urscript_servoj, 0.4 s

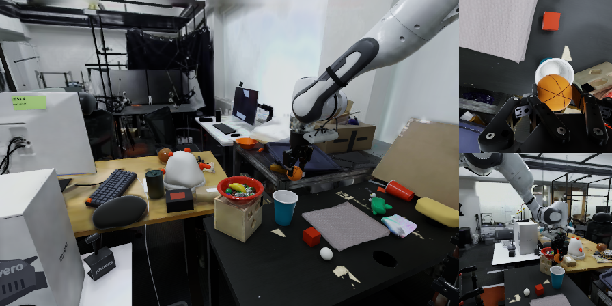R joints -11 42 3 -96 -2 138 -1, 671 -103 231, 0 2 -100, 14 99 2, 57. Camera 239 595 597, 72 -60 -35, -64 -77 0
servoj([-0.1997, 0.7370, 0.0438, -1.6758, -0.0334, 2.4159, -0.0257])
rq_move(92)

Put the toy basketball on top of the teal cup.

servoj([-0.1487, 0.8506, 0.0291, -1.5381, -0.0554, 2.3944, 0.0240])
rq_move(206)
